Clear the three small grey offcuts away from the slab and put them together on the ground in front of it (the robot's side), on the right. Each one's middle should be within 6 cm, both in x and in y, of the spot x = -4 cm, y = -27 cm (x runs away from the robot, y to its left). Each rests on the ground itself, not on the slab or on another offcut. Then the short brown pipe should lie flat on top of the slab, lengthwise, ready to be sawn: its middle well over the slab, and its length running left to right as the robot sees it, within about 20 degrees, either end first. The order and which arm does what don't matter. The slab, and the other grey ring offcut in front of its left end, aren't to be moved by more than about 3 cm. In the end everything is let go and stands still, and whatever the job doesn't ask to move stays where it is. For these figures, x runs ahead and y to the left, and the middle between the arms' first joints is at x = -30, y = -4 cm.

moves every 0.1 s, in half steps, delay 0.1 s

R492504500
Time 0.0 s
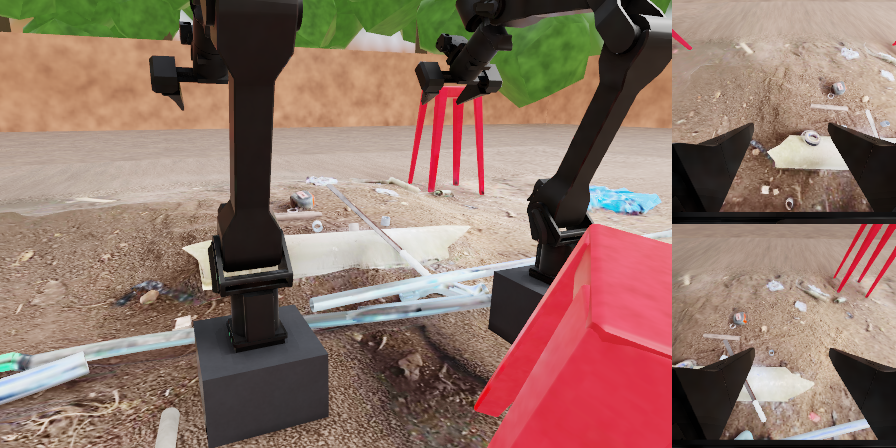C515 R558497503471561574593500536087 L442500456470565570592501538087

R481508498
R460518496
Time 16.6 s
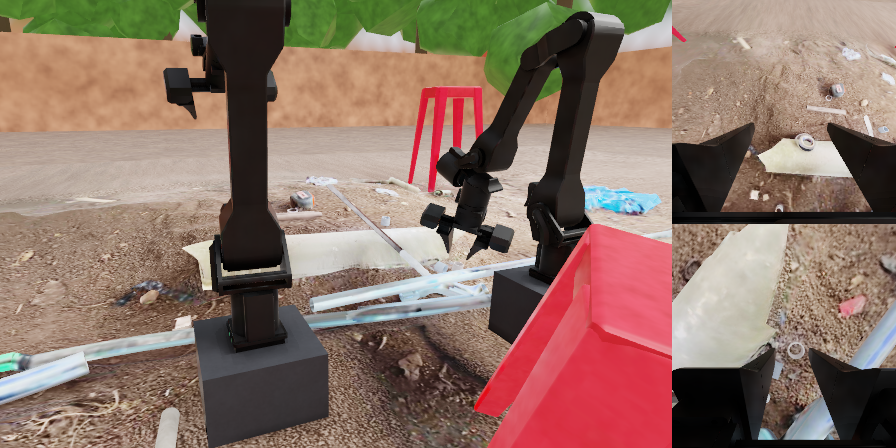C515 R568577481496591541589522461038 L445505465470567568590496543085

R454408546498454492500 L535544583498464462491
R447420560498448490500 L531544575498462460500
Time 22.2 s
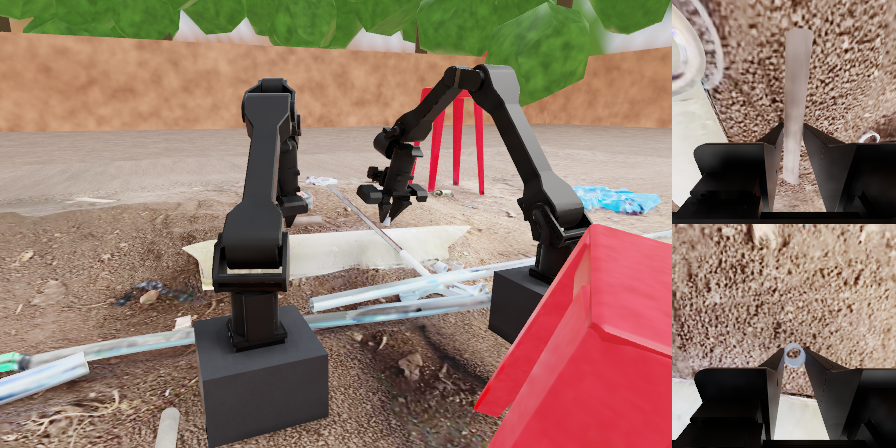C515 R532572525479595524587507549018 L470569506499598521469480593018

R516462478 L504468479
R522446467500502500490 L507452466
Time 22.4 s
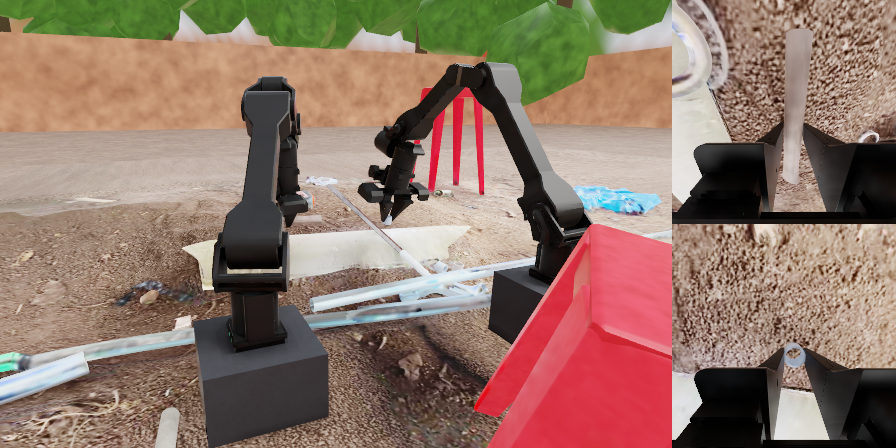C515 R533570524480595523587507548018 L470568505499598521469480593017

R539444441502504502490 L517444444
R551448420502506502490 L528444425500498500490
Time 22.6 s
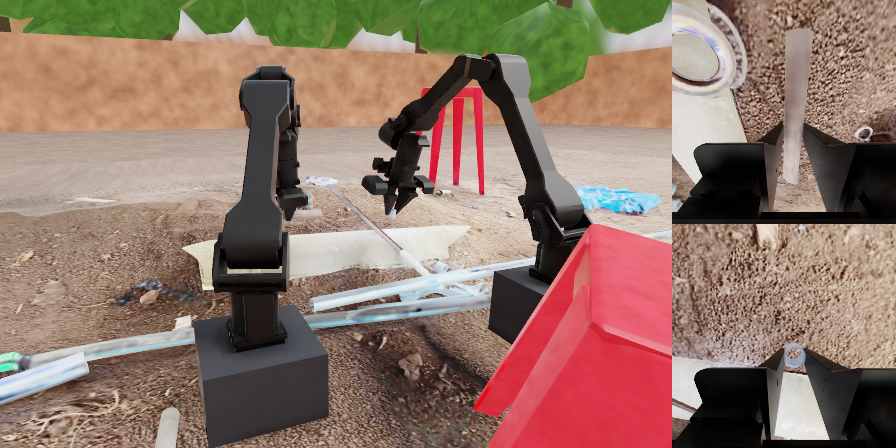C515 R536564520480595523588507548018 L471563501499598521469480593017

R563470406502506502490 L546452422
R566484401504508501490 L557462428
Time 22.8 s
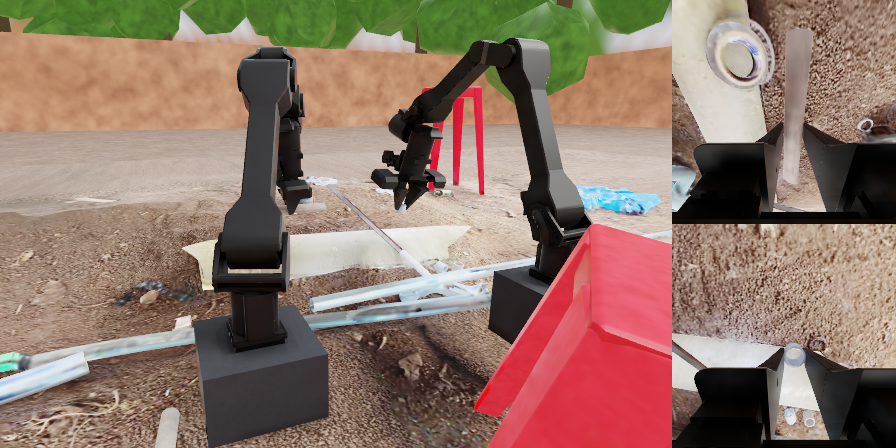C515 R541560511479595524588507546018 L474557493498598521468480593017

R567504397504508501490 L571478445500498500490
R565512397504508501490 L577490458
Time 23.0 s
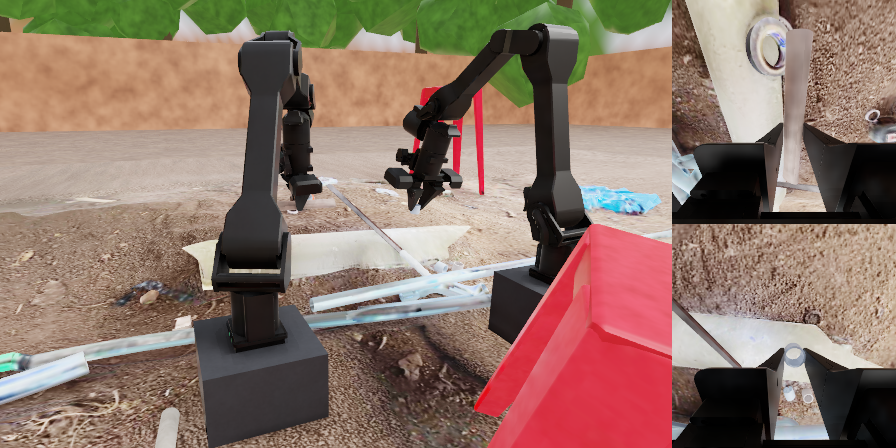C515 R548559501480594526589507544018 L480554487498598521468480593017

R564528400505508503490 L564508475
R560538402505508503490 L550518484
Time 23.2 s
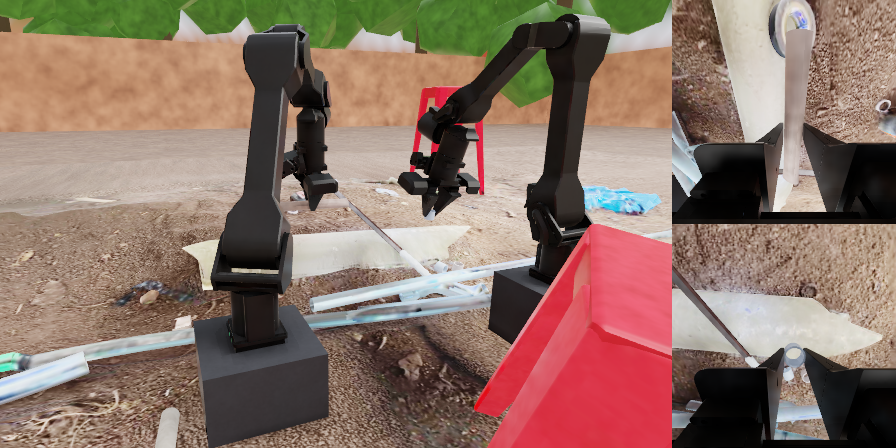C515 R555560490480594528591507542018 L488554483498598520467480592017

R554554412504506501490 L525522493
R548562423502506502490 L511520496
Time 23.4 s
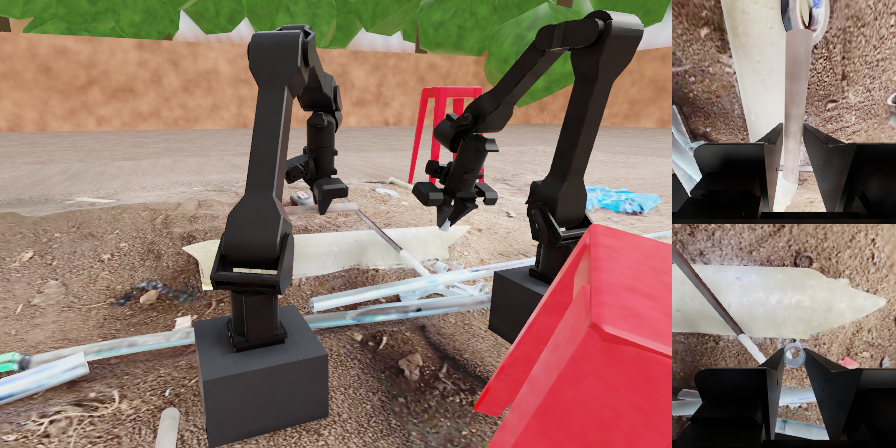C515 R561565481480593530592507539018 L492556481498598521468480592017

R533562451 L504512499
R519560472
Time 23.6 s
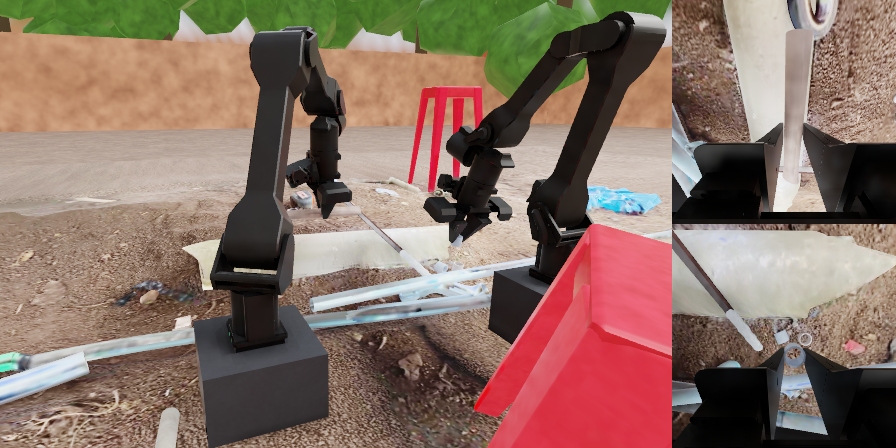C515 R566571473480593531592507537018 L493558481498598521467480592017

R506544491
R502532498
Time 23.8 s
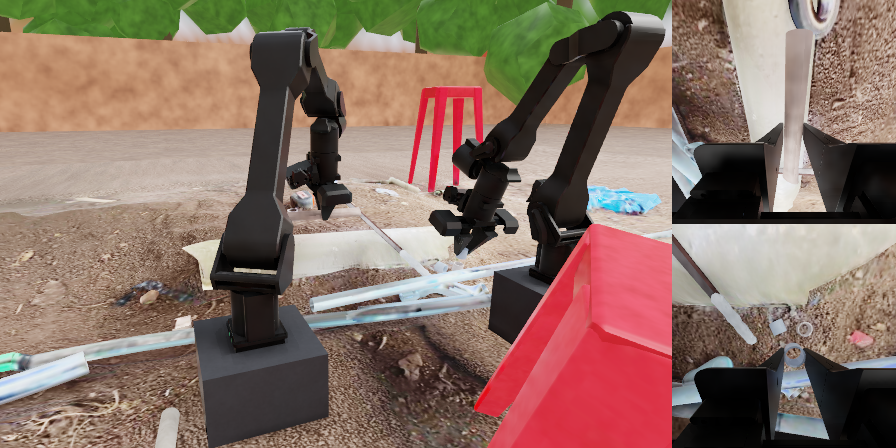C515 R567576471480593531593508537018 L493558481498598521467480592017

R498514502
R498504502
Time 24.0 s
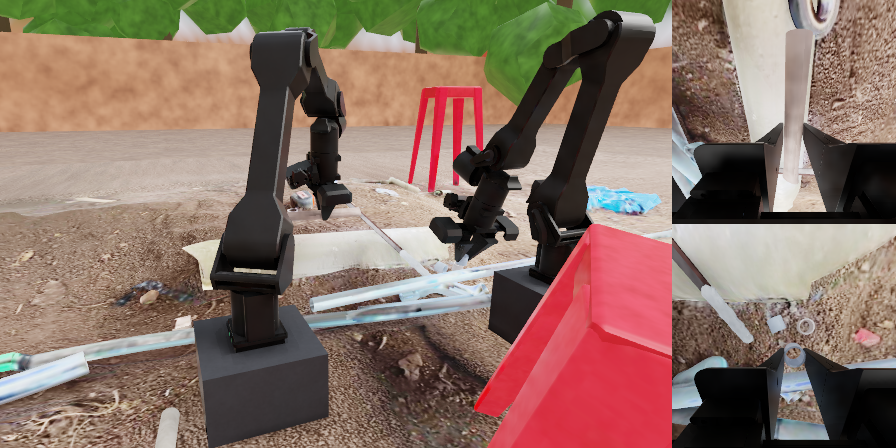C515 R567579471480593531593508537018 L493558481498598521467480592017

hold
hold
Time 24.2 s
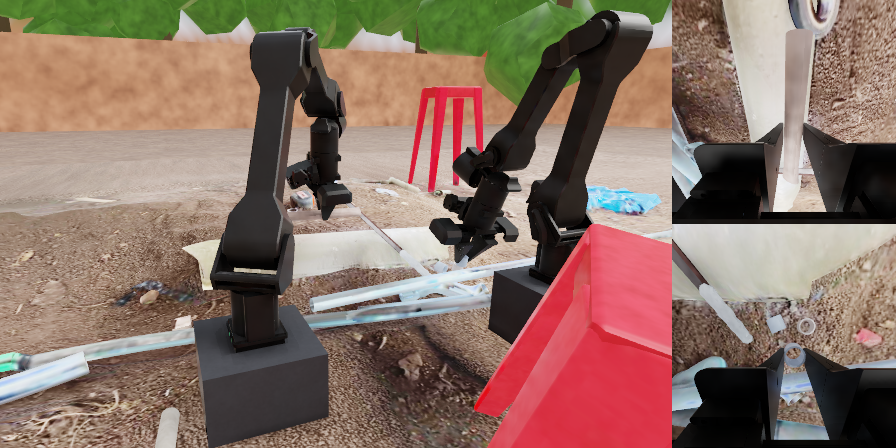C515 R567579471480593531593508537018 L493558481498598521467480592017

R499504504 L500506500
R497512505 L498514500
R495522505 L502524502
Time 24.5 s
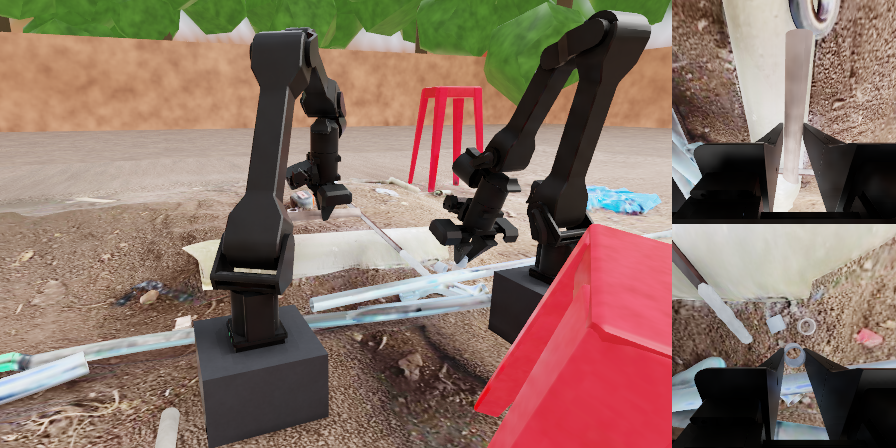C515 R567580471480593531593508537018 L493559481497598521467479592017

R495530507 L502532500
R497530507 L502534500500498498490
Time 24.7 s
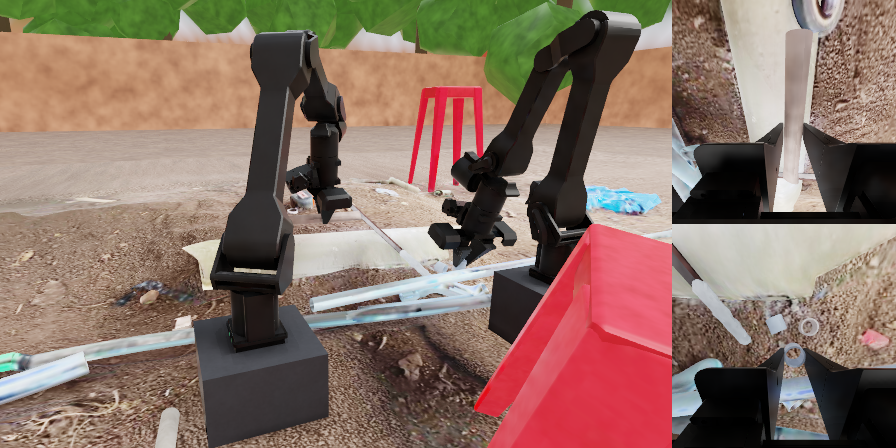C515 R567583471480593531592508537018 L493561481497598521467479592017

R497526507 L500532500
R498520502 L500522500
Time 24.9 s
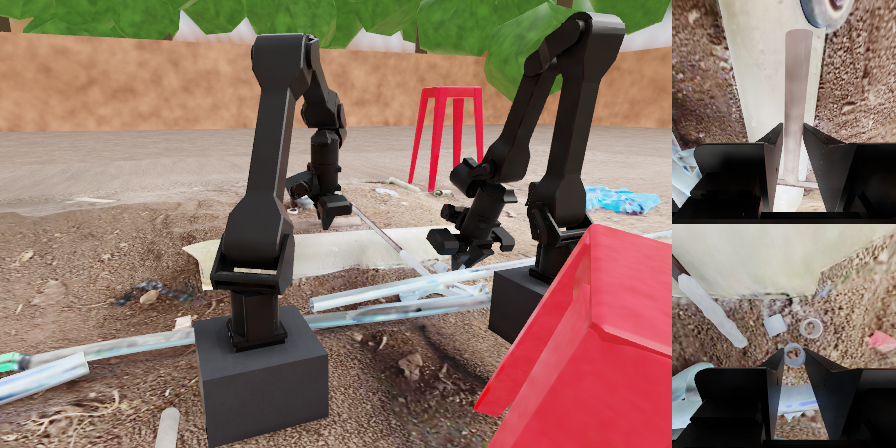C515 R566586472480593531592508537018 L493564481498598521467479592017

R498514500 L500514500
R498506500502500500521 L502506502500500500521
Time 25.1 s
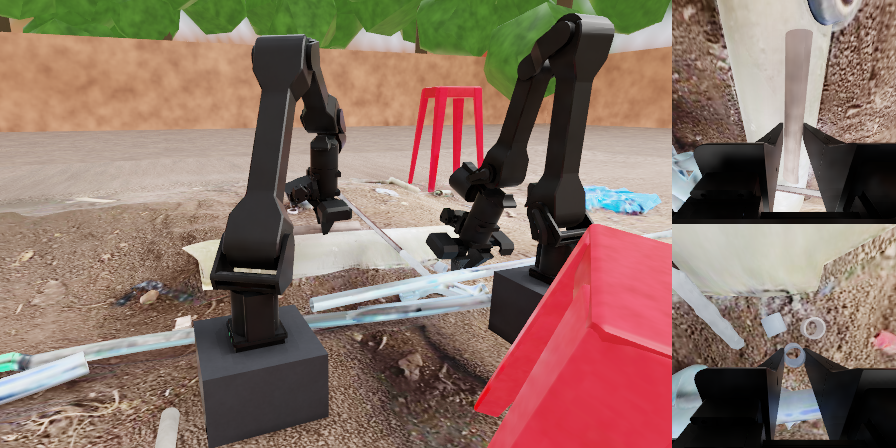C515 R566588472480593531592508537018 L493566481497598521467479592017

R498500502502502500521 L500504500500500500521
R500500502500500500520 L502502500500500500520
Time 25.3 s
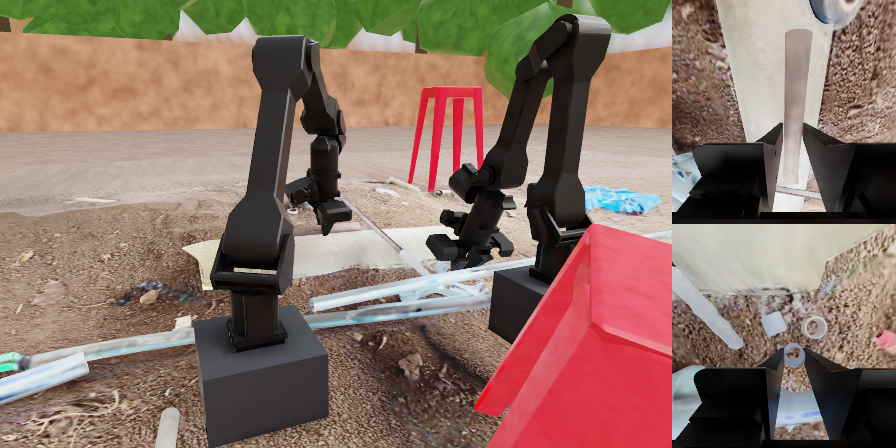C515 R566588472480593532593507537028 L493567481497598521467479592028

hold
hold
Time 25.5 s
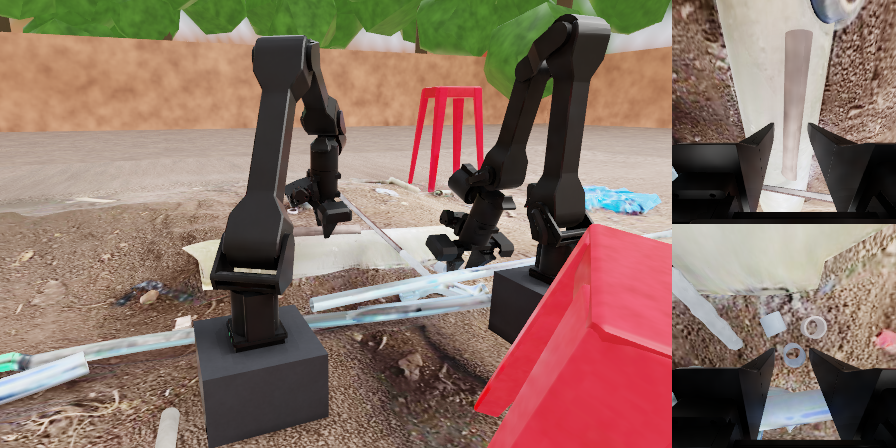C515 R566588472480593532593507537039 L493567481498598521467479592038

hold
hold
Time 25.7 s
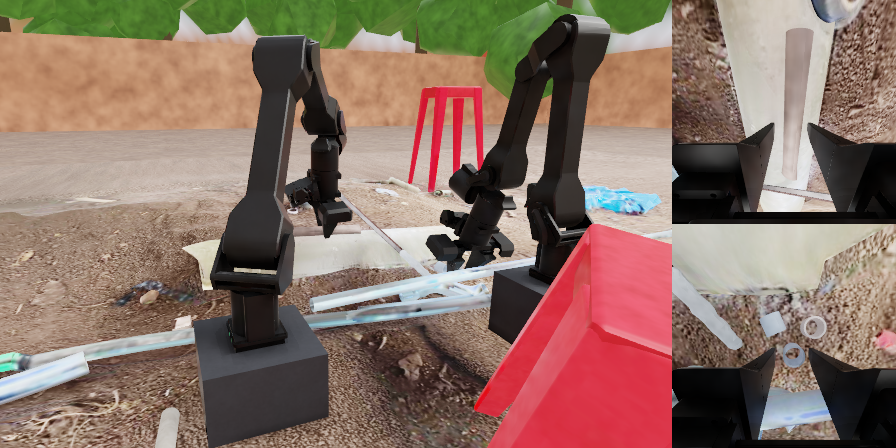C515 R566588472480593532593507537038 L493567481498598521467479592038

hold
R500488498 L500490500
R501480496 L500478498
R505460493 L500458492
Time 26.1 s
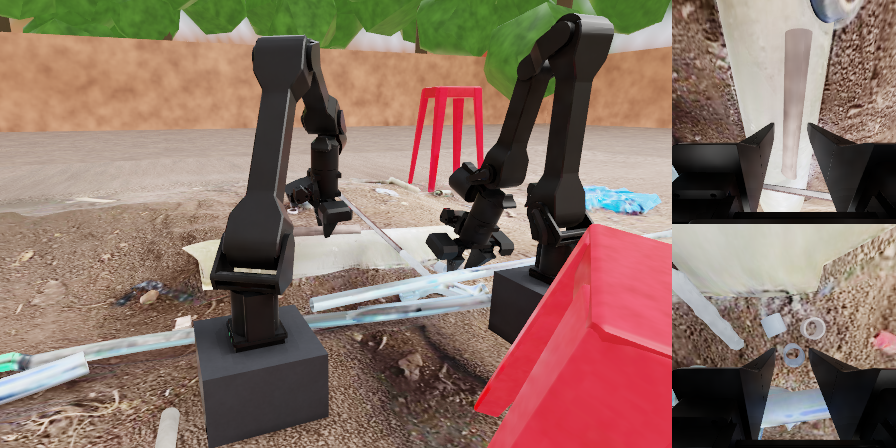C515 R566587472480593532593507537038 L493566481498598521466479592038

R506444491 L502444489
R507424484490500492523 L504422487510500498523
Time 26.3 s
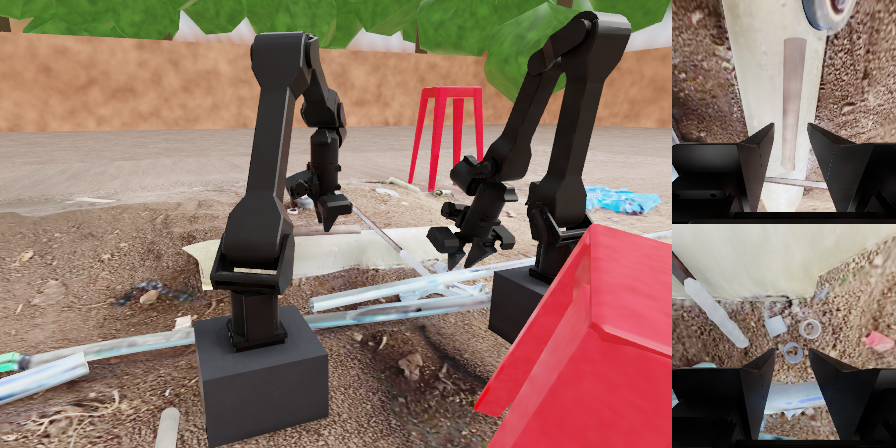C515 R567582471480593532593507537038 L493562480498598521466479592038

R508414480480500484523 L505412485518500496523
R509412484480500482530 L507412482522500496530
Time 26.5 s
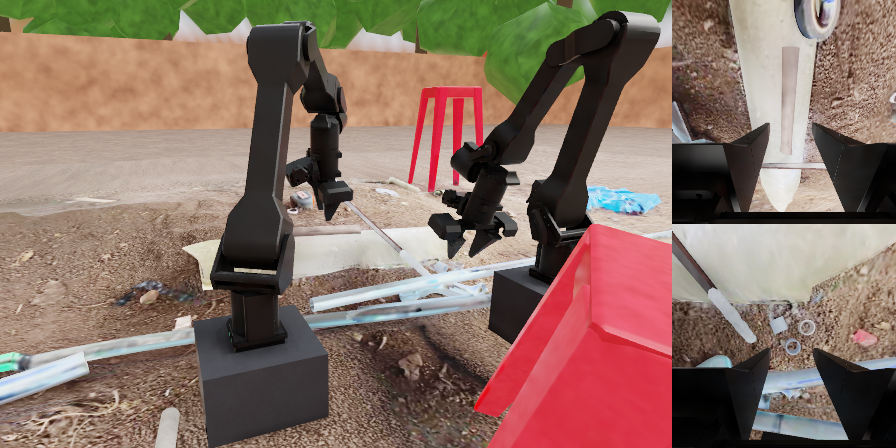C515 R567575470483594528593506537057 L494553479498597525466476591057

R509420484480500484516 L507420484520500496516
R504442489488500490516 L502444489514500499515
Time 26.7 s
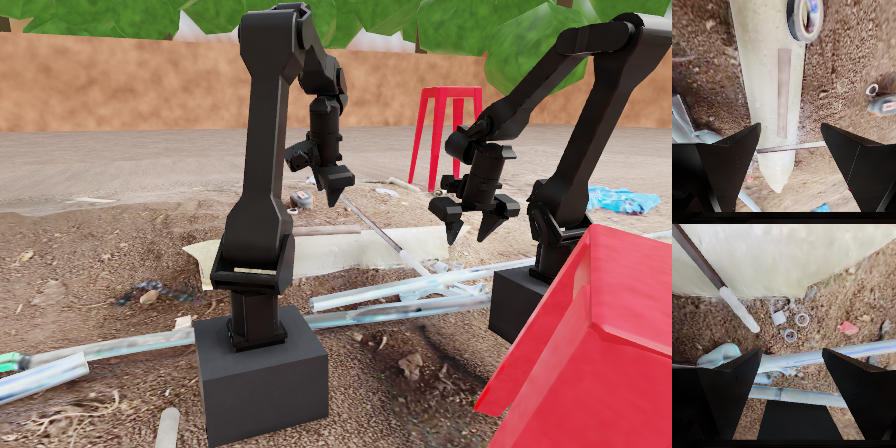C515 R568566468489597521593503537077 L494545478500595532466470589076

R503462493493500493500 L501464494508500500500
R502484498 L499486496
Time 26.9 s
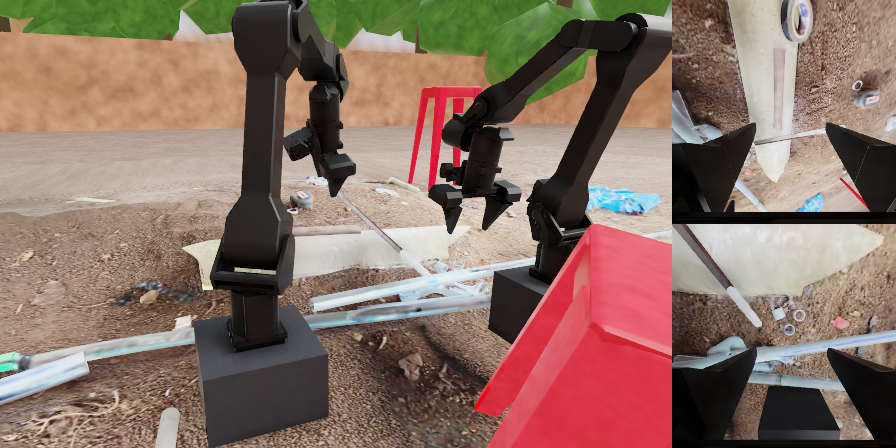C515 R568561467492598517593501537084 L495539477500593537466466587083

R500494500 L500494498
hold
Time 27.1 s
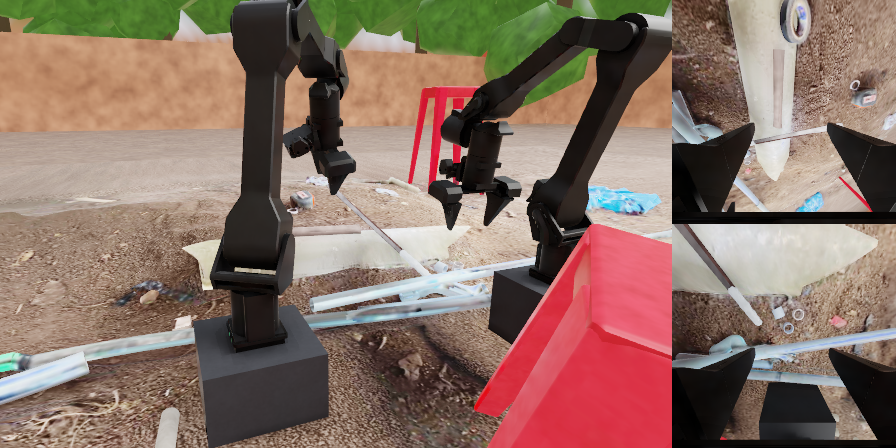C515 R569559467493599516593500537086 L495538477500593537466465587085

hold
hold
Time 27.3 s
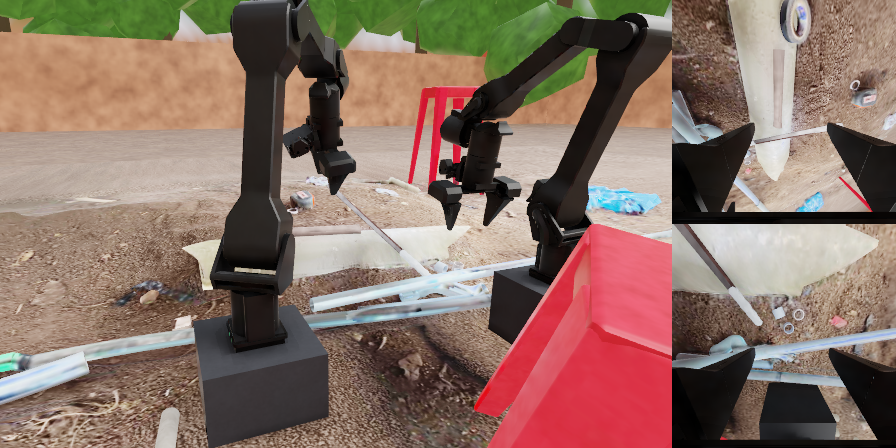C515 R568559467493599516593500537086 L495538477500593537466465587085

hold
hold
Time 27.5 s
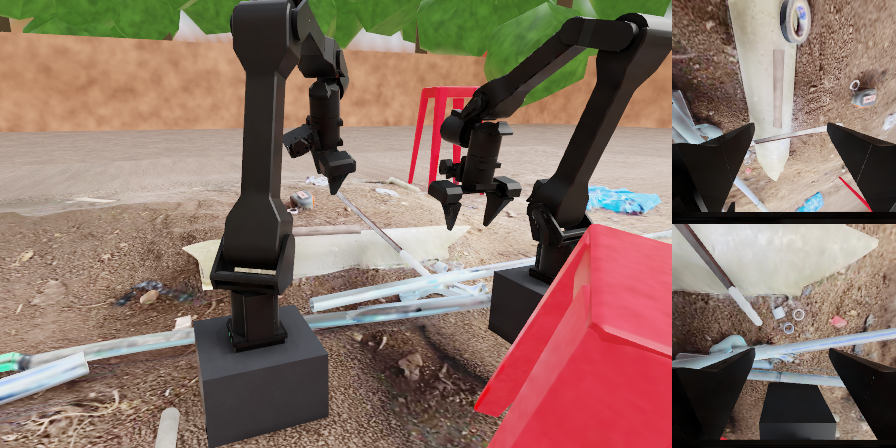C515 R569559467493599516593500537086 L495538477500593537466465587085

hold
hold
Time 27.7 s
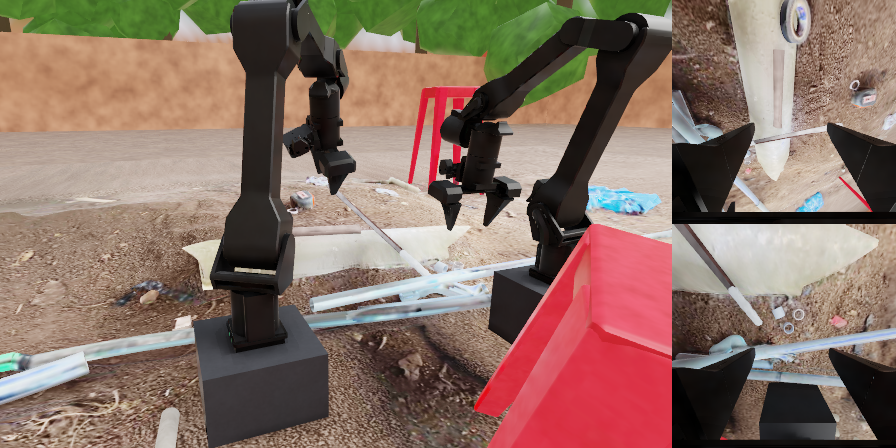C515 R569559467493599516593500537086 L495538477500593537466465587085

hold
hold
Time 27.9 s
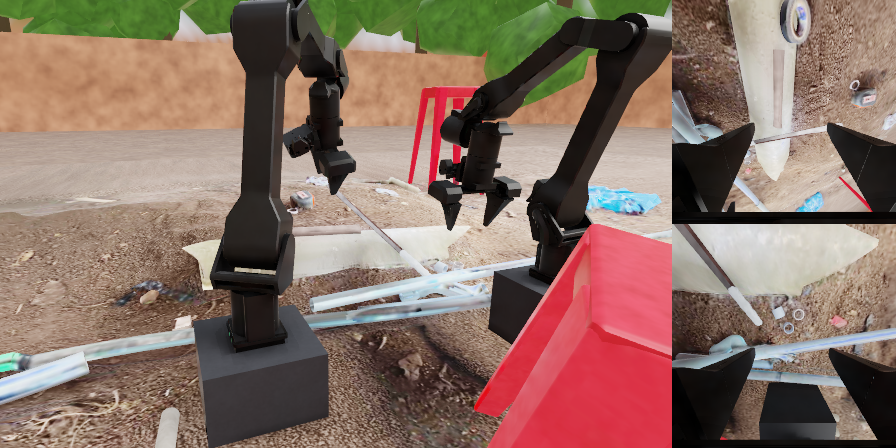C515 R569559467493599516593500537086 L495538477500593537466465587085

hold
hold
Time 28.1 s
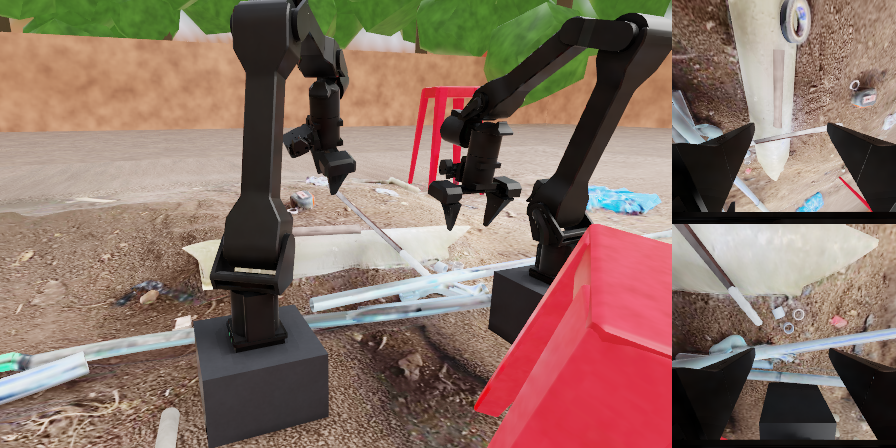C515 R569559467493599516593500537086 L495538477500593537466465587085

hold
hold
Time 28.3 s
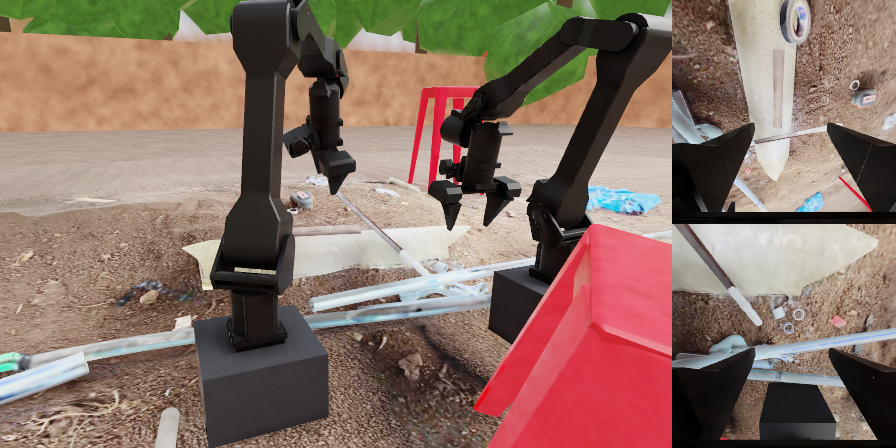C515 R569559467493599516593500537086 L495538477500593537466465587085

done
